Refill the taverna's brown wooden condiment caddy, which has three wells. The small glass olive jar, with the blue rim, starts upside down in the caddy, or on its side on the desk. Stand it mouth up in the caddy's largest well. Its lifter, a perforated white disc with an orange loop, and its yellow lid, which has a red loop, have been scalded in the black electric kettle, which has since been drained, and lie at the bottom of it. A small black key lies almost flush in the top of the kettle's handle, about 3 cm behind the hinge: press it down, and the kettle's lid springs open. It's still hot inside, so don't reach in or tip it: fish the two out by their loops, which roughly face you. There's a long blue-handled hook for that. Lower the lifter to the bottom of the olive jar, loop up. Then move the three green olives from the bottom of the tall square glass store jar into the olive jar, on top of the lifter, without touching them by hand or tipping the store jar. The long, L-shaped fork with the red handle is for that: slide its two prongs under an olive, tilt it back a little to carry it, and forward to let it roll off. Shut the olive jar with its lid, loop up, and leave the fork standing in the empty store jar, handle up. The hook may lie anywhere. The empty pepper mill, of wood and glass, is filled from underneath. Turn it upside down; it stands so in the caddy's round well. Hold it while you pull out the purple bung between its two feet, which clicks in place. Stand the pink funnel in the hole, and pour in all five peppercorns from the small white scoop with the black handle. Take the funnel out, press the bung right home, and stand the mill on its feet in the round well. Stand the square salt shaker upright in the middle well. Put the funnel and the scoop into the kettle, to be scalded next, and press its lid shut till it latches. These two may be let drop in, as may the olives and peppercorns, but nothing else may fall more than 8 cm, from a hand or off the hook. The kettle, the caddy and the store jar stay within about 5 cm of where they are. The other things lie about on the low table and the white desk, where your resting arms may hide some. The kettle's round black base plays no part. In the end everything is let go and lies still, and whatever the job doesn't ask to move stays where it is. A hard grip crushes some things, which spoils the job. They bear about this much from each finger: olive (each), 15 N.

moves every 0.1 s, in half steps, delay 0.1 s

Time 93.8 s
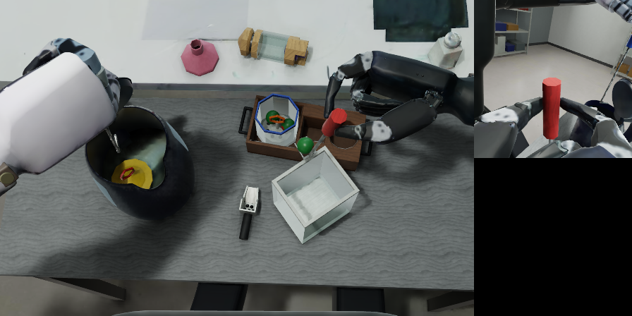C571 R514648310416510447446483582014e603659264 L450627319478543588597511519015e372604256

R461512560502508500490
R465512556502508502490
R470520537
R477528529500502502490
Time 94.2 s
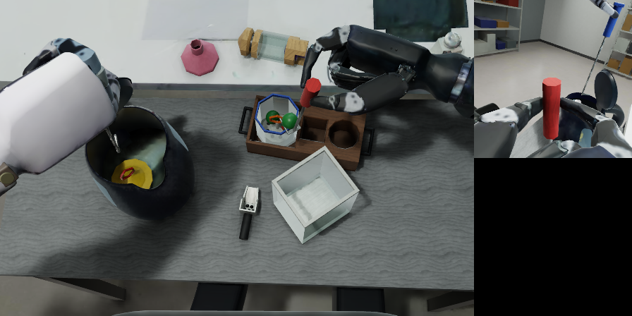C571 R509650320413511451450482585014e597659270 L450627319478543588597511519015e372604256

R481532523498502500490
R487522513
R492520504
R496520500
